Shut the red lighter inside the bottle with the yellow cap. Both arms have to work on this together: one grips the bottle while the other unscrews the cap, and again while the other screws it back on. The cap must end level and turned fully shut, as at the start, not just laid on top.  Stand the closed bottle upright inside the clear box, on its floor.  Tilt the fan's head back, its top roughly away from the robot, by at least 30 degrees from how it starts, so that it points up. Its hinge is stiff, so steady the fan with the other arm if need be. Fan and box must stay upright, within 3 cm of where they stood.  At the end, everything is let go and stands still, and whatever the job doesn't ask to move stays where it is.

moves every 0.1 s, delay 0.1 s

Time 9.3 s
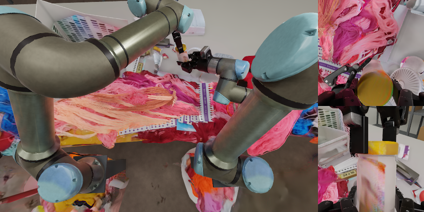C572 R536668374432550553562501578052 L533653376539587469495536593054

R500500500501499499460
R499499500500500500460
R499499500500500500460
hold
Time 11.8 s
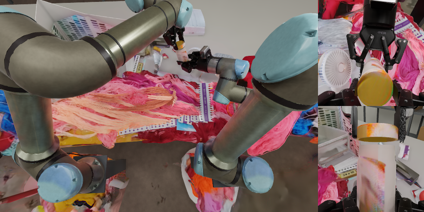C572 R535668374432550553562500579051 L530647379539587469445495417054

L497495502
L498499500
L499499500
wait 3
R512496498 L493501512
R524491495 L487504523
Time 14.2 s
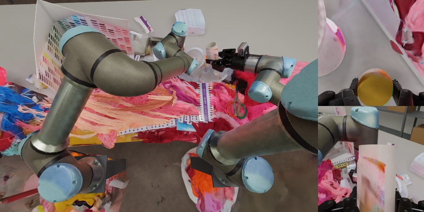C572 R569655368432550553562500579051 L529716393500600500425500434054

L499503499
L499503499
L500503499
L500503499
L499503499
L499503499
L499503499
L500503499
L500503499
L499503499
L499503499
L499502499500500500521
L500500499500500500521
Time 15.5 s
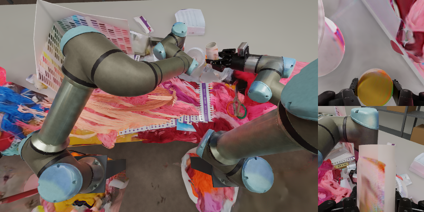C572 R569655368432550553562500579051 L529716393500600500425500434054

L500500499500500500521
L500500499499500500516
L499487501
L498474502
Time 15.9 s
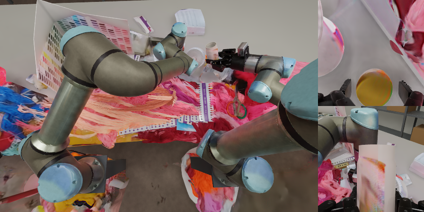C572 R569655368432550553562500579051 L529716392500600500425500434075

L490458511499488497500
L485452520498476494500
L477458531497460490500
L475468535496452488500
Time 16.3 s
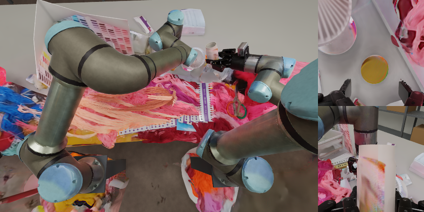C572 R569655368432550553562500579051 L524700398507600498445502417075

L474476537495449487500
L476476536495452487500
L481481528497463490500
L486485520498472492500
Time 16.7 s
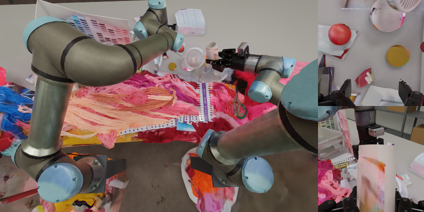C572 R569655368432550553562500579051 L515692411523597502504501400075

L493492509499487496500
L497497504499495498500
hold
hold
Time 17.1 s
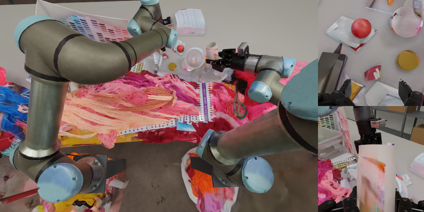C572 R569655368432550553562500579051 L513690414526597504515500401075

hold
hold
L503510500500498503478
L505519501499496507478
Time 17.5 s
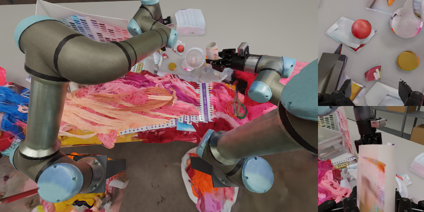C572 R569655368432550553562500579051 L513691414525597504515500401074

L508532501499495508479
L509538501499496506494
L508537501499498503500
L507531501
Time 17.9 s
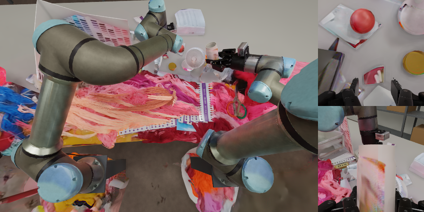C572 R569655368432550553562500579051 L516703414517599503520500402053

L505524501
L505521500
L503511500
L502505500
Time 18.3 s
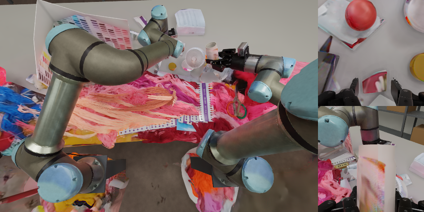C572 R569655368432550553562500579051 L517711414517599503520499402053

hold
hold
L501504500
L503508500
L503511501
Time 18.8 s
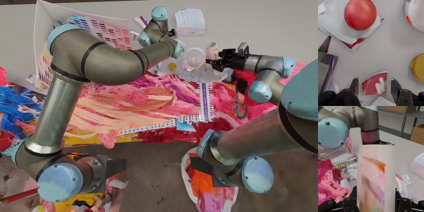C572 R569655368432550553562500579051 L518712414517599503520499402053

L503511501
L501508501
L501506500
L501503500
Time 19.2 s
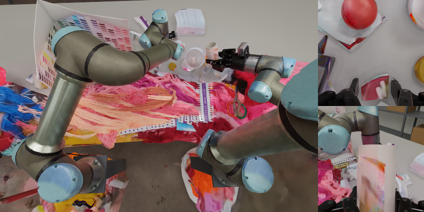C572 R569655368432550553562500579051 L518715415517599503520499402053

L501502500
hold
hold
hold
L500500500501500500460
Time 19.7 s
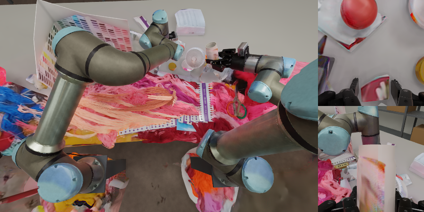C572 R569655368432550553562500579051 L518716414517599503520500402053

L500500500501501500460
L500500499500500500460
L500499500500500500461
L505494500500495500461
